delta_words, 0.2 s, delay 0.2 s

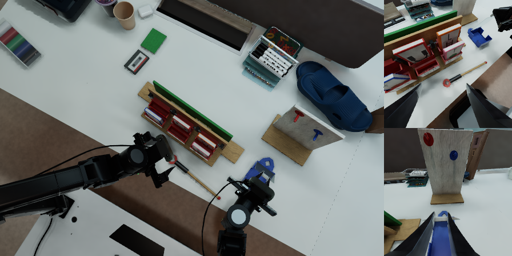R 223 994 49, 61 25 75, 78 0 -63, 24. L -81 984 116, 65 71 29, 41 0 -91, 84. Camera 1126, 0 98 20, 100 0 0

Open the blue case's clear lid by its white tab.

R right 11 up 4 away 15 tipnear 14 ccw 1 tipleft 11 close 13 L right 0 tipaway 0 open 1
